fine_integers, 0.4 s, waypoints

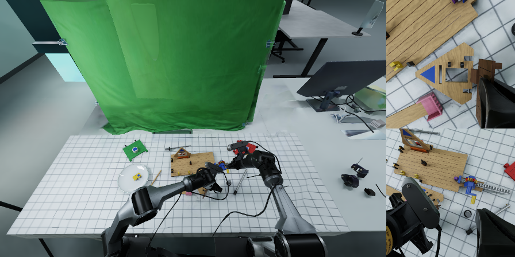R 320 -222 205, 40 27 -88, 40 -91 -10, 0. L 263 -112 70, 22 -13 -97, -51 -86 -1, 4. Camera -58 -43 899, 65 2 -76, 2 -100 -1
32026,-22188,20546,-28192,-5512,-6724,0,26293,-11152,6990,29451,-8122,3862,397

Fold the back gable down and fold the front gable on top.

36365,-18220,20762,-26913,-7060,-6309,0,26128,-11133,8187,29318,-8237,3862,0
